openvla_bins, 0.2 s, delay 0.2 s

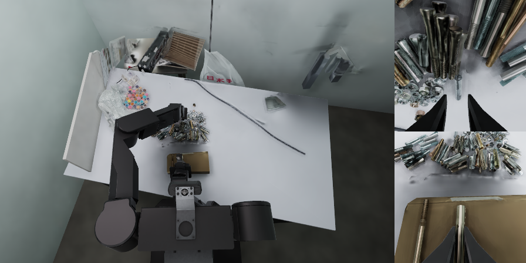R -81 161 1103, -1 -41 91, 100 -4 0, 11. L -102 -85 1250, 4 17 98, -100 -3 5, 25. Camera 1144, -2 -41 -91

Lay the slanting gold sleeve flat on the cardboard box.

128 128 128 128 128 128 14 128 128 128 128 128 128 61
